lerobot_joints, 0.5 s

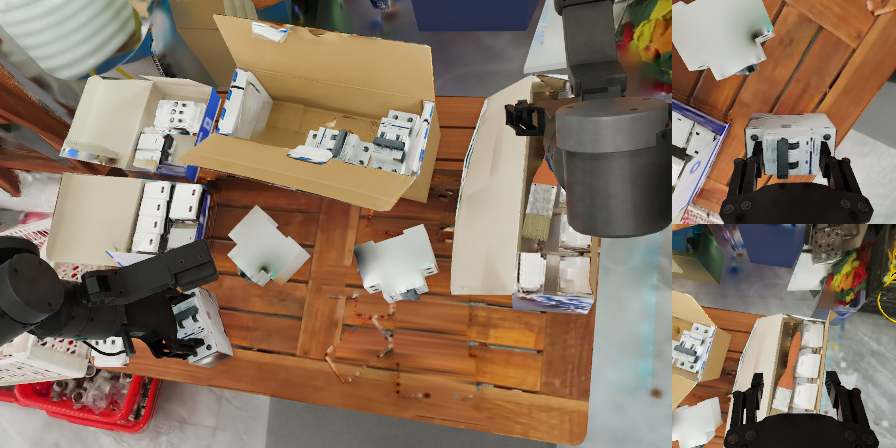R joints 75 68 -100 -122 113 18 -52, 427 -228 225, 57 5 -82, 8 -100 0, 61. L joints -81 63 135 -119 -62 35 6, 237 209 71, 9 -19 -98, -91 -41 0, 51. Camera 126 -187 839, 28 26 -92, 6 -97 -25
{"right_j1.pos": 74.7, "right_j2.pos": 67.8, "right_j3.pos": -100.2, "right_j4.pos": -122.2, "right_j5.pos": 113.4, "right_j6.pos": 18.2, "right_j7.pos": -52.5, "right_grip.pos": 84, "left_j1.pos": -81.1, "left_j2.pos": 63.0, "left_j3.pos": 135.0, "left_j4.pos": -119.3, "left_j5.pos": -62.4, "left_j6.pos": 35.5, "left_j7.pos": 6.4, "left_grip.pos": 71}

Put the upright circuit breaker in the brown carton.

{"right_j1.pos": 74.7, "right_j2.pos": 67.8, "right_j3.pos": -100.2, "right_j4.pos": -122.2, "right_j5.pos": 113.4, "right_j6.pos": 18.2, "right_j7.pos": -52.5, "right_grip.pos": 83, "left_j1.pos": -87.2, "left_j2.pos": 67.8, "left_j3.pos": 130.9, "left_j4.pos": -126.1, "left_j5.pos": -70.4, "left_j6.pos": 42.0, "left_j7.pos": 8.0, "left_grip.pos": 52}
